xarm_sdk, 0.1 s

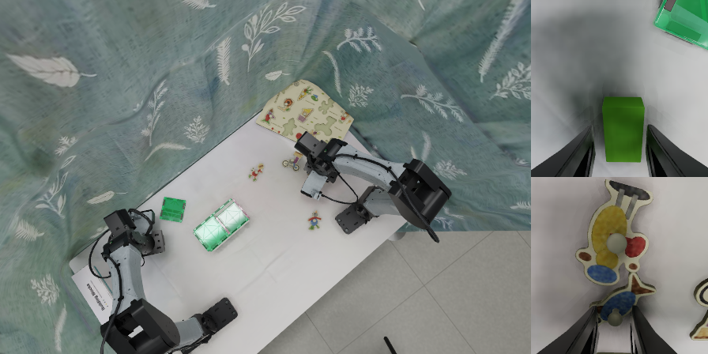R 183 -261 19, -1 -1 -100, 87 49 -2, 29. L 300 304 24, 0 0 -100, -39 -92 0, 43. Camera 126 -4 1091, 13 -9 -99, -58 -82 0
right.set_servo_cartesian([183.0, -261.1, 18.8, -179.1, 0.1, 119.5])
right.set_gripper_position(247)
left.set_servo_cartesian([300.5, 303.7, 24.3, -179.8, -0.1, -23.0])
left.set_gripper_position(372)

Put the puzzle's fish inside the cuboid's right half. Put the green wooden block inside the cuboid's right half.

right.set_servo_cartesian([182.9, -261.1, 18.8, -179.1, 0.1, 119.5])
right.set_gripper_position(192)
left.set_servo_cartesian([294.4, 303.5, 17.2, -180.3, 1.0, -23.0])
left.set_gripper_position(317)
